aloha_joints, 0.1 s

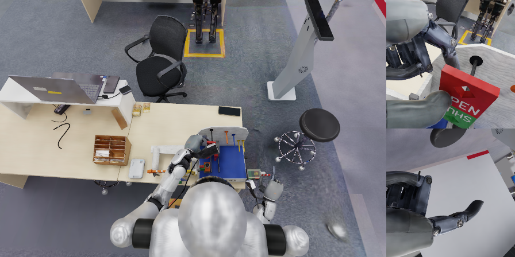R joints 14 18 -24 -92 66 -39 -28, 326 -336 172, 86 -2 -51, 45 -45 77, 97, tips 54 88 122, 46 202 105, 15 109 55, -1 115 59, -24 114 57. L joints -25 -7 -31 -102 -39 -24 32, 432 -10 319, 24 -65 -72, -95 -1 -31, 6, tips 38 -124 80, 42 -131 123, 17 -105 64, 1 -110 63, -23 -110 63. Camera -19 39 1316, 47 3 -88, 4 -100 -1
[-0.443, -0.124, -0.543, -1.774, -0.678, -0.410, 0.567, 0.07, 0.038, -0.124, 0.080, 0.042, -0.131, 0.123, 0.017, -0.105, 0.064, 0.001, -0.110, 0.063, -0.023, -0.110, 0.063, 0.238, 0.313, -0.423, -1.598, 1.158, -0.680, -0.493, 1.00, 0.054, 0.088, 0.122, 0.046, 0.202, 0.105, 0.015, 0.109, 0.055, -0.001, 0.115, 0.059, -0.024, 0.114, 0.057]

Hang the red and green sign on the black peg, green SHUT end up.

[-0.438, -0.125, -0.541, -1.776, -0.665, -0.406, 0.559, 0.00, 0.038, -0.124, 0.081, 0.042, -0.131, 0.123, 0.017, -0.105, 0.064, 0.001, -0.110, 0.063, -0.023, -0.110, 0.063, 0.238, 0.313, -0.423, -1.598, 1.158, -0.680, -0.493, 1.00, 0.054, 0.088, 0.122, 0.046, 0.202, 0.105, 0.015, 0.109, 0.055, -0.001, 0.115, 0.059, -0.024, 0.114, 0.057]
